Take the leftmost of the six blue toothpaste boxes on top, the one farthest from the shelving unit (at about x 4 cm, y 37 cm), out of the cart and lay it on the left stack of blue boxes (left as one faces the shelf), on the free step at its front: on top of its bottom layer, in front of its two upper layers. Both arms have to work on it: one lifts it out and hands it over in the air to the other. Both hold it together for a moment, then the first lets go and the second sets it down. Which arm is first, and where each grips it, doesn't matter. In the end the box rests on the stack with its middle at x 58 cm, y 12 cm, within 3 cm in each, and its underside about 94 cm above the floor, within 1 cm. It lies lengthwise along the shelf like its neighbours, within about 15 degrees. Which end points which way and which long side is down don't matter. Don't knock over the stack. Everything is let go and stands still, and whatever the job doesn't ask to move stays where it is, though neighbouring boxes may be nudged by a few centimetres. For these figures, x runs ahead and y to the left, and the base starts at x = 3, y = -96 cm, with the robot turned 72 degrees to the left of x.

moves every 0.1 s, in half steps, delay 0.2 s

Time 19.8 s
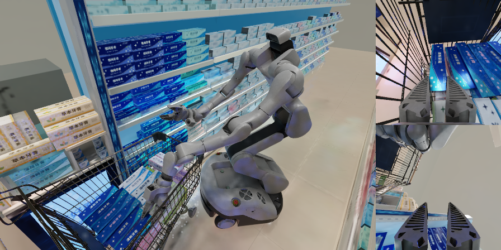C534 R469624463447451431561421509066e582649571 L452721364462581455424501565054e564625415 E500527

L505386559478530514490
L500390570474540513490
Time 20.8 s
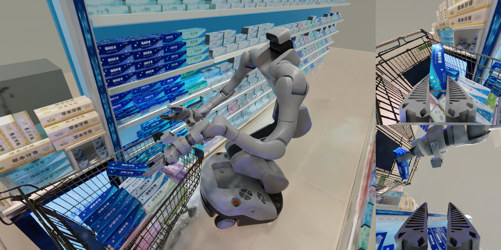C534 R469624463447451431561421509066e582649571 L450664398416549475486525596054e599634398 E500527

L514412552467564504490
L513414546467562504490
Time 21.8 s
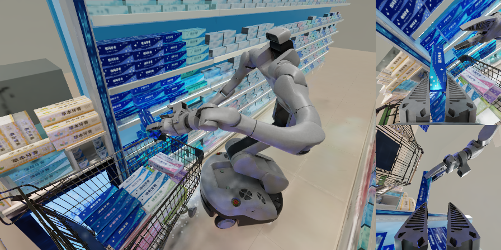C534 R469624463447451431561421509066e582649571 L459629428431553550572562533054e602589373 E500527

L493432521489528509490
L495458511495514505490
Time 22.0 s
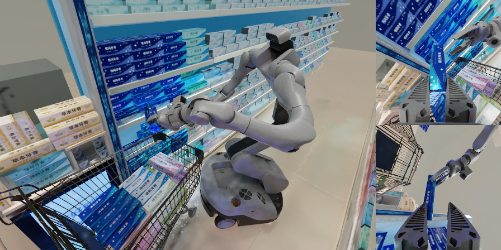C534 R469624463447451431561421509066e582649571 L460622431439556556575564517054e595588373 E500527

L493478505500504504490
L498494500
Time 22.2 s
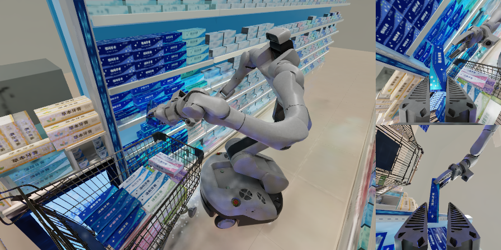C534 R469624463447451431561421509066e582649571 L459617433443557559575566509054e591587374 E500527

Le500490498
hold
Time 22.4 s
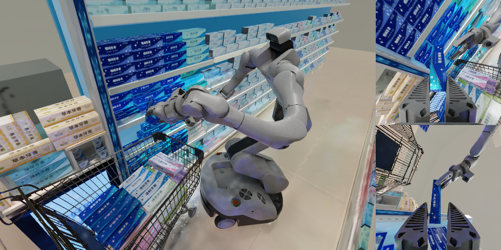C534 R469624463447451431561421509066e582649571 L459616434443556560574566508054e590587374 E500527

L496492498
L498494500
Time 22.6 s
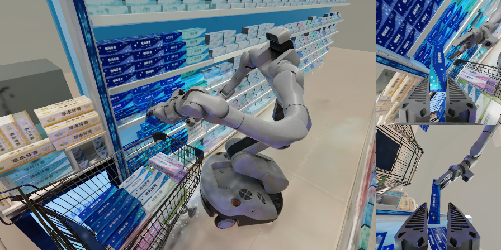C534 R469624463447451431561421509066e582649571 L459616434443556560575566508054e590586374 E500527

hold
hold
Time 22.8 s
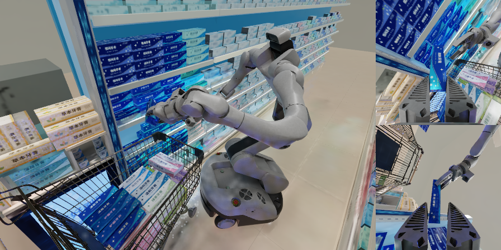C534 R469624463447451431561421509066e582649571 L459616434443556560574566508054e590586374 E500527

hold
hold
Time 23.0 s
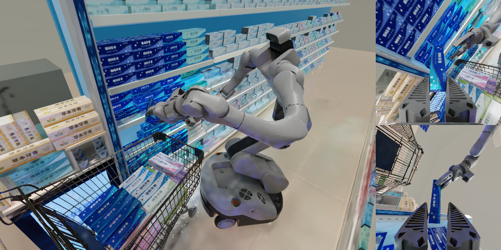C534 R469624463447451431561421509066e582649571 L459615434443556560574567508054e590586374 E500527

hold
hold
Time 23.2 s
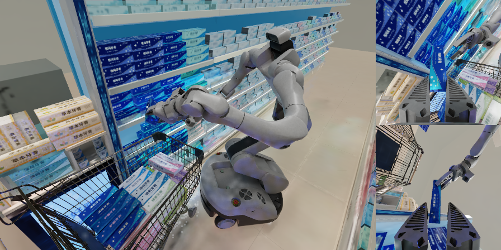C534 R469624463447451431561421509066e582649571 L459615433443556560574567508054e590586374 E500527

hold
R489496489500500498500
R480492480498498496500
R469484460497496496500
R458478447497496496500
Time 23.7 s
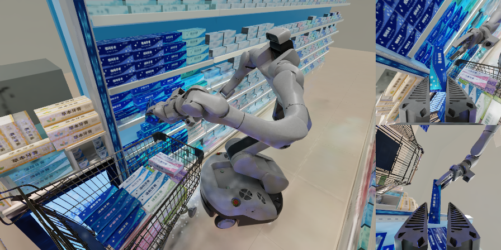C534 R467624462447451431561421509066e581649570 L459615433443556560574567508054e590586374 E500527

R460470449
R465470454
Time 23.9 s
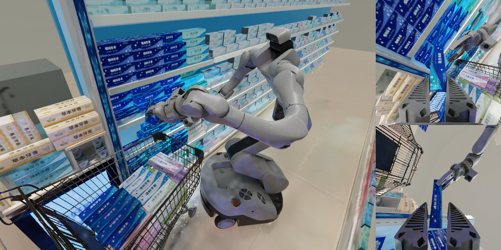C534 R464623458447452431560420510066e578648566 L459615434443556560574567508054e590586374 E500527

R476478465
R485484476
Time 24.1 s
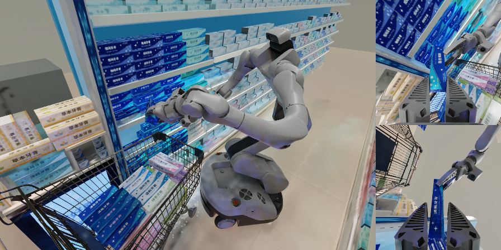C534 R460620453447451431559420511066e574647562 L459615434443556560574567508054e590586374 E500527

R493494487
R499500492
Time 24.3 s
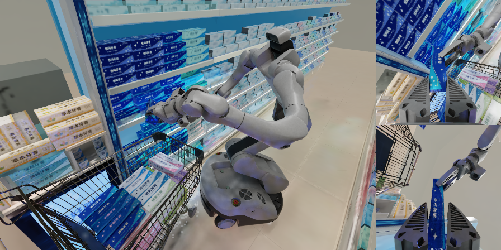C534 R458617450447451431559420511066e572647559 L459615434443556560574567508054e590586374 E500527

R501504494
R500504496
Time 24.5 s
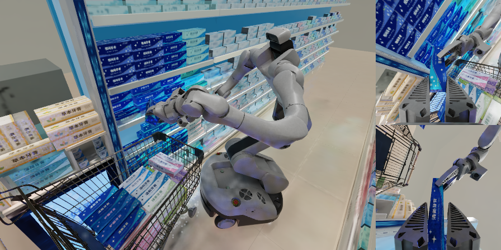C534 R457617450447451431559420511066e571646559 L459615434443556560574567508053e590586374 E500527

hold
hold
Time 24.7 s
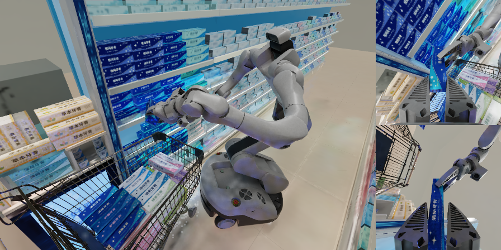C534 R457617449447451431559420511066e571646558 L459615434443556560574567508053e590586374 E500527

R500502500498500498460
R500500500498500498460
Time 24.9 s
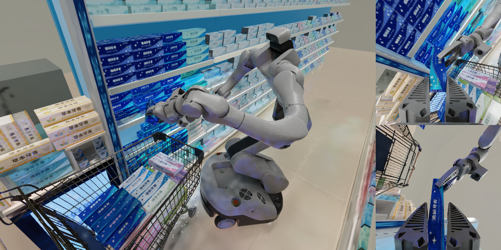C534 R457617449447451431559420511066e571646558 L459615434443556560574567508053e590586374 E500527

R502500498500500500477
R502500500500500500487
